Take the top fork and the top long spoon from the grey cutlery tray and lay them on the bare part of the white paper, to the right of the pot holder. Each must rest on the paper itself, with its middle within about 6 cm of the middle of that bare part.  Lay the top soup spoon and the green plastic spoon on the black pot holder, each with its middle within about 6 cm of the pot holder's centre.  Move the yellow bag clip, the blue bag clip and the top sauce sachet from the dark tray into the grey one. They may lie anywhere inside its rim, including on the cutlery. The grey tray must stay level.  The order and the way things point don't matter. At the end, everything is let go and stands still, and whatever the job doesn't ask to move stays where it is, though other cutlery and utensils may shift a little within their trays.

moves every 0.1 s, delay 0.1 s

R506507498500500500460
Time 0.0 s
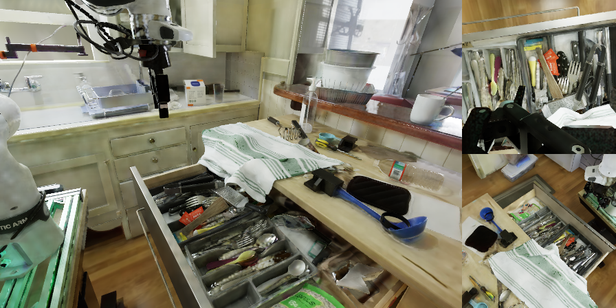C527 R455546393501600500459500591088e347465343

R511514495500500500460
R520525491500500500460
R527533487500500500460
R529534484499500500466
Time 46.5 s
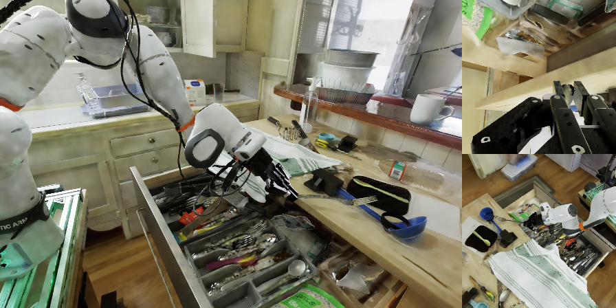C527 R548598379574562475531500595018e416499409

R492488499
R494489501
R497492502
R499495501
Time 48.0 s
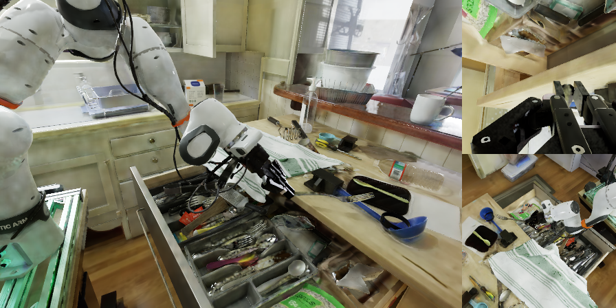C527 R545596379574563477530500596018e414495407

R503500501
R502499501
hold
hold
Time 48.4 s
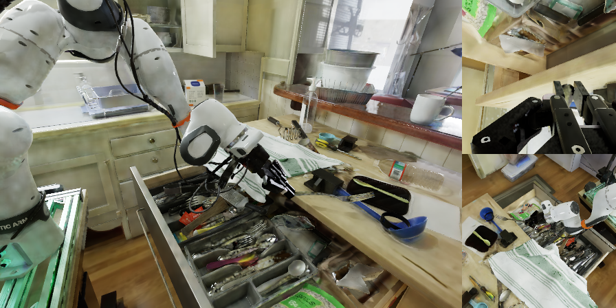C527 R545596379575562477529501596018e414495407

hold
hold
hold
hold
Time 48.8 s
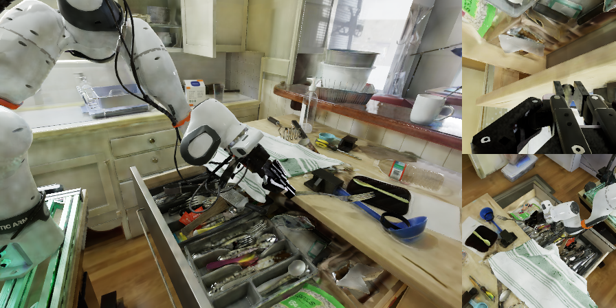C527 R545595379575562477530500595018e415495407

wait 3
R505493499500499501490
R511485497500498502490
R524471494501495504490
R534460490501492506490
R541461488500492508490
R543466488498492508490
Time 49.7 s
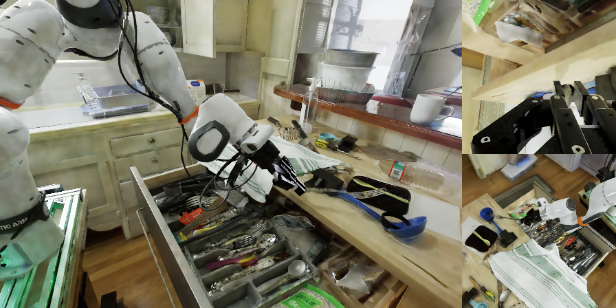C527 R553590377575563479527500596018e418493402

R543474492497493508490
R543485496495493508490
R544494498494493508490
R546499497493493507490
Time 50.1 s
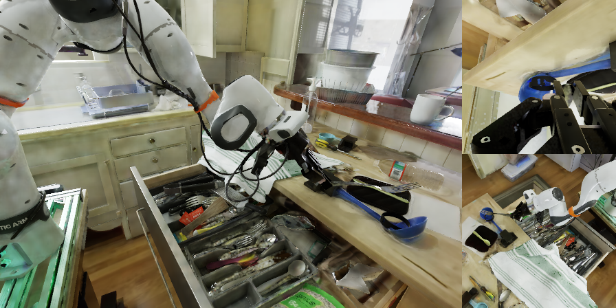C527 R566581372572567481523503597018e424490392

R535502498494495505490
R537505496493495505490
R540507496493495506490
R539506497493495506490
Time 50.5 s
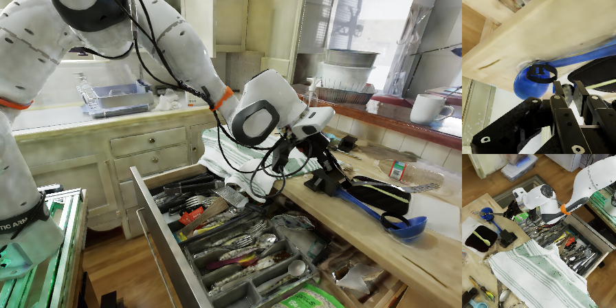C527 R577580370570569481520507598018e430494387

R541504496492490504490
R540504495491484503490
R539505496491479502490
R538505494491476501490
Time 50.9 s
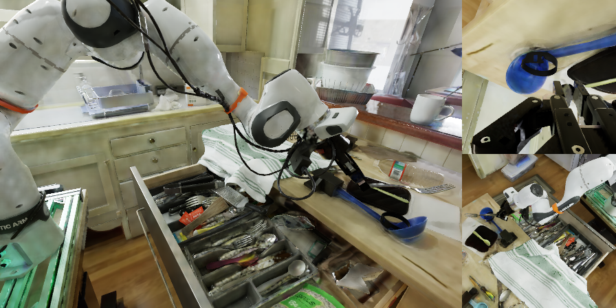C527 R588580368569570484510512599018e437499381

R538504495491474500490
R538503496491473500490
R539504498491473499490
R539506500491473499490
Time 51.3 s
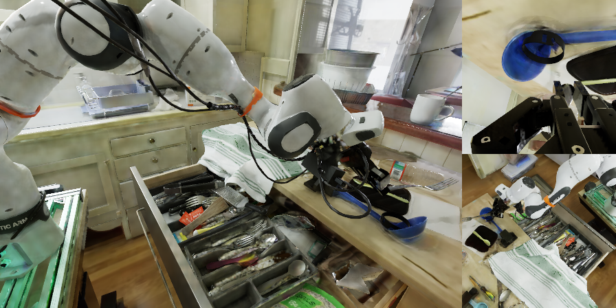C527 R597580364572570496487519597018e444504367

R539509503491476499490
R539511505492479499490
R538515508494485500490
R537518512496490500490
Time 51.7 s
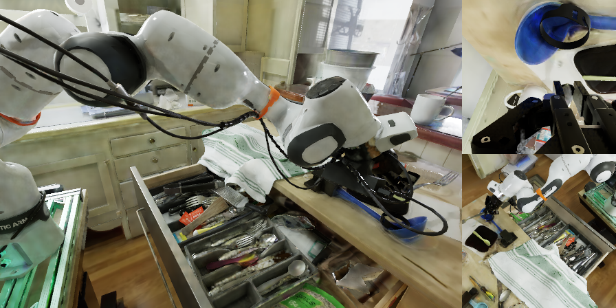C527 R607579361572569507468525591018e450513356

R530521514497494500490
R523523515497495499490
R515524515497496499490
R509523515496496499490
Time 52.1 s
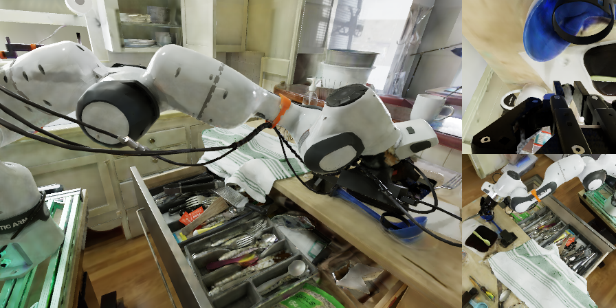C527 R614582360572569509464525590018e454528354

R505522516496496500490
R502521517496496501490
R500521518496496501490
R499521518496496501490
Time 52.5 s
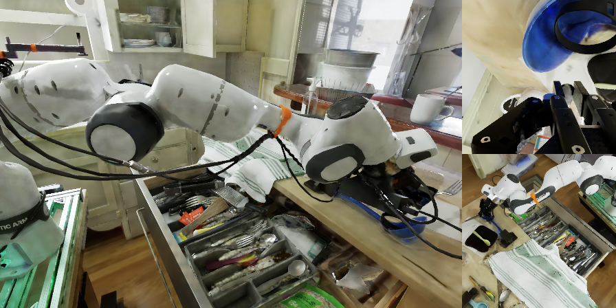C527 R616586360572568509465525590018e455535354

R498518518496496501490
R498518517496496501490
R499517517496496501490
R499516517496496500490
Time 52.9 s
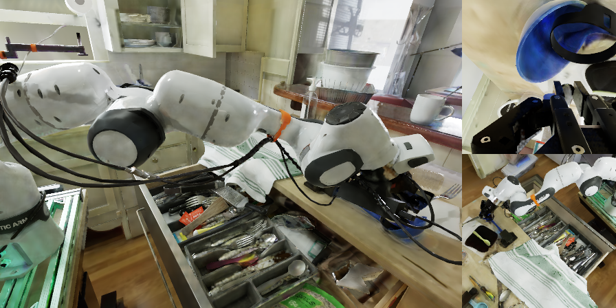C527 R616589360572569509465525590018e455538354

R499518517496496500490
R498519517496496500490
R499517517496496500490
R499514517496496500490
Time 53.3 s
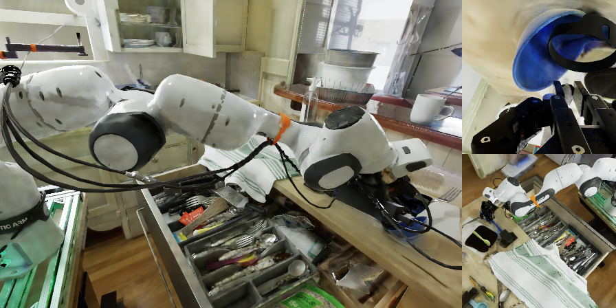C527 R616592360572569509465525590018e455539354

R499511518496496500490
R500510518496496500490
R500509518496496500490
R499509517496496500514
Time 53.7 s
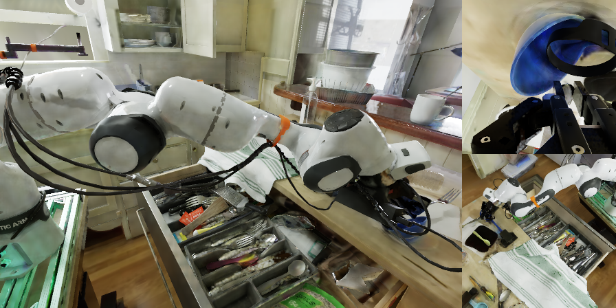C527 R616593360572569509464525590018e455540355

R499509515497497500510
R499507510498498500510
R500503503
R500501498
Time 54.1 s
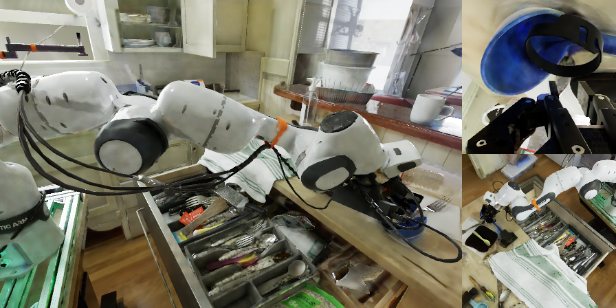C527 R615595365571569510462527588028e455542356

R500500496
R500499496
R500500498
R499500499
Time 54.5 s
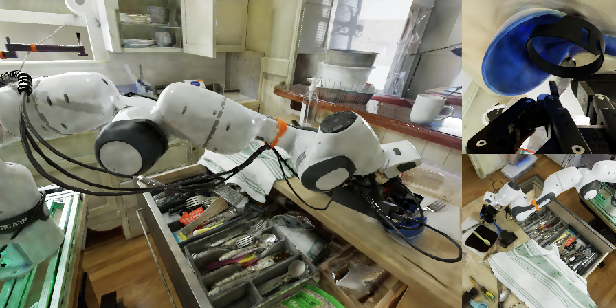C527 R616595365572569509462528588028e455543356

hold
hold
hold
hold
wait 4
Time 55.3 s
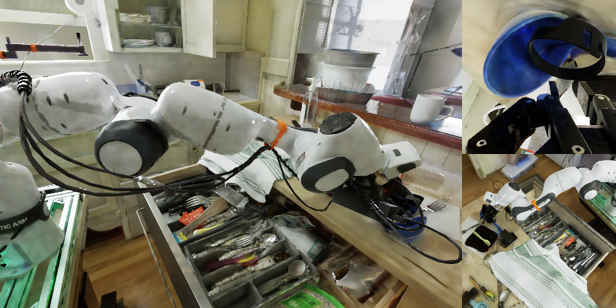C527 R616596364572569509462528588028e455543356

R499498500
R499498500
R499498500
hold
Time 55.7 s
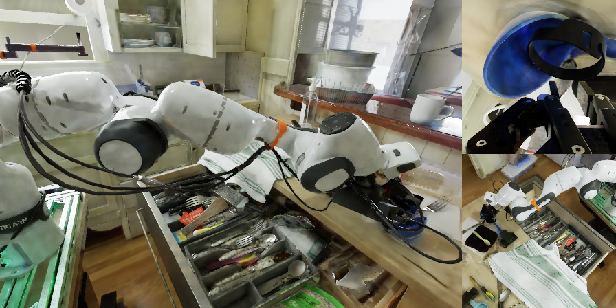C527 R616596364572569509462528588028e455542356

hold
hold
hold
hold
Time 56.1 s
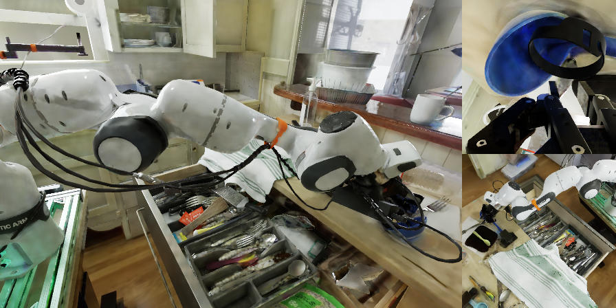C527 R615595364572569509462528588028e455541356

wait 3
R499492501
R498484500
R491474499
R483468497
R470469497500500503493
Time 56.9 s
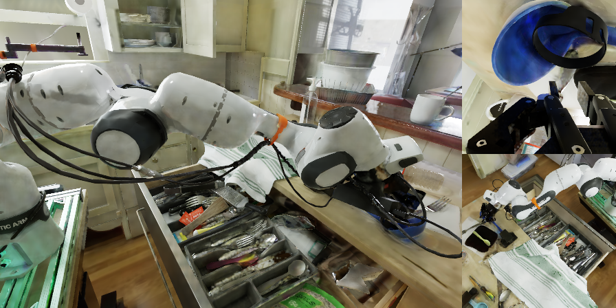C527 R615591364573568509462528588028e454536356

R458472498500500505493
R454478499500500506494
R446487501501500508500
R441494503501501510500
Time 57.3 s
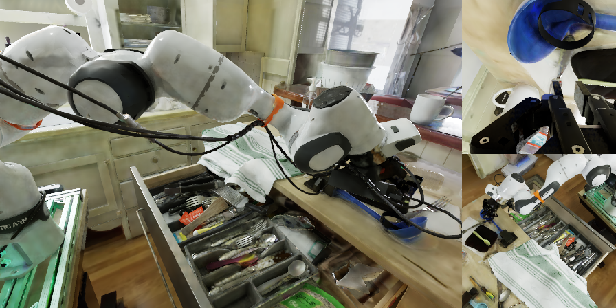C527 R608582364572569509461528588021e451517354

R438499504501501510500
R451500503501501508500
R451499502501502507500
R451499502501502508500
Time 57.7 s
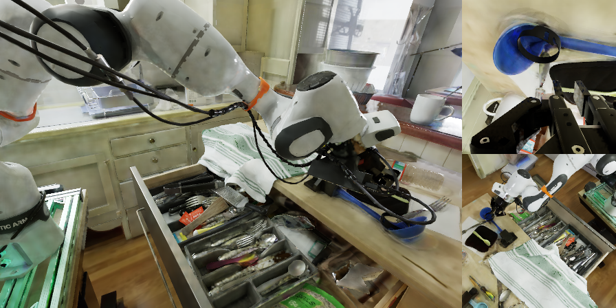C527 R595581366565575510459525588020e444501354

R447498503501502508500
R459497501501502506500
R457497502501503507500
R455499503501503507500
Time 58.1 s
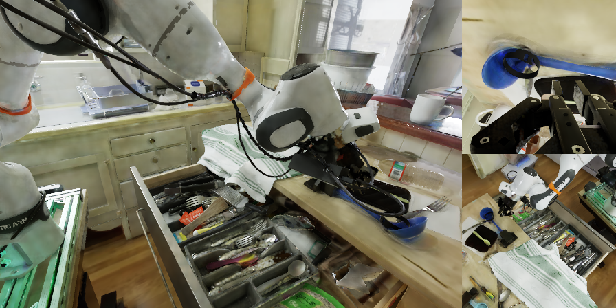C527 R582581367560579509458522588020e438492355

R450501503501503509500
R460500501501502507500
R459500500501502507500
R457502500501503508500
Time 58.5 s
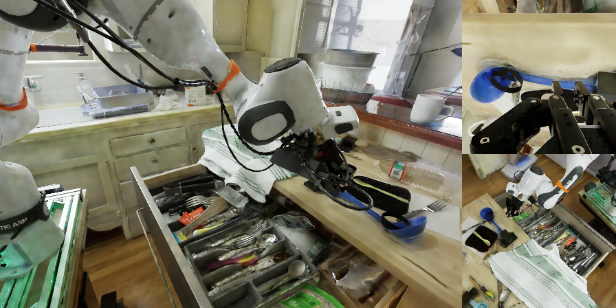C527 R570582369555583509457519588020e431484355

R452504501501503509500
R463502501501503507500
R462503501501502507500
R460505501501503507500
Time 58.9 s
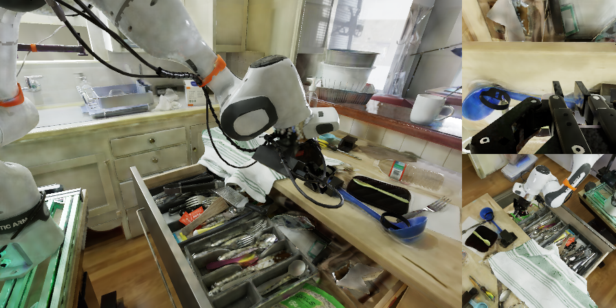C527 R559584370550586509456516588020e425479356

R455508501501503508500
R465505501501503506500
R464505501501502507500
R463505500501503507500
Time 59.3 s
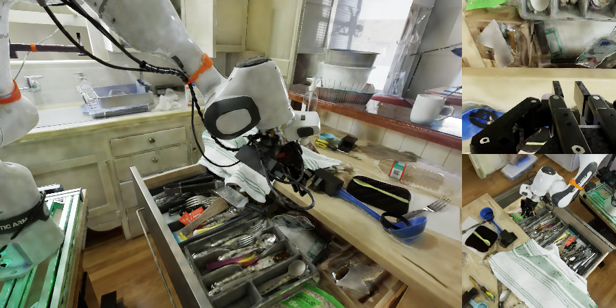C527 R547587371544589509456513589020e420475356

R458508501501503508500
R468504501501503506500
R467506502501503506500
R466508502502503507500
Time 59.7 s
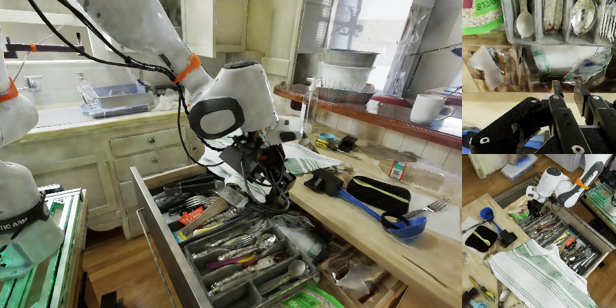C527 R536591372538592508456510589020e415472357

R461511502502503508500
R471507501501502506500
R475513502501502506500
R478520503501502506500
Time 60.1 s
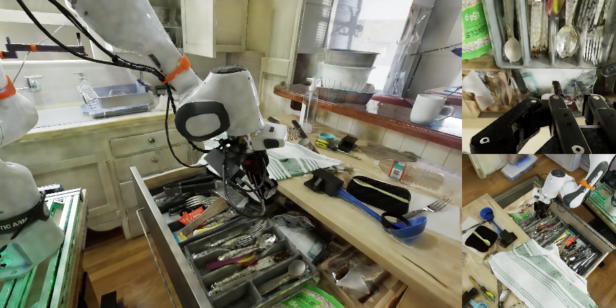C527 R525596372532594508456507589020e412470357

R478529503502503507500
R485537503502503506500
R494543503502503506500
R503547503502502504500
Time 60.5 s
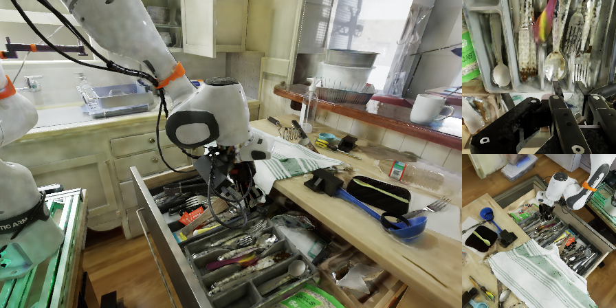C527 R516604372525597508456504590020e412470357

R510537503502502502500
R514539503502502502500
R517539503501502502500
R519538503
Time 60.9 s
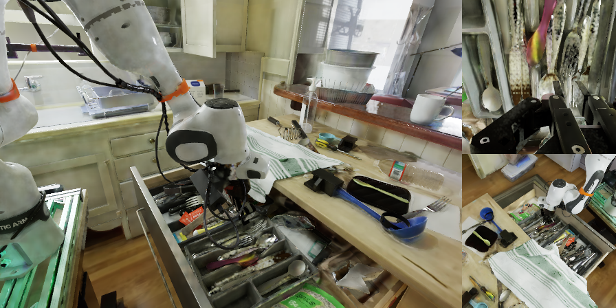C527 R512616372520598508456501590020e419474357

R521537503
R521535502
R520530502
R520525501
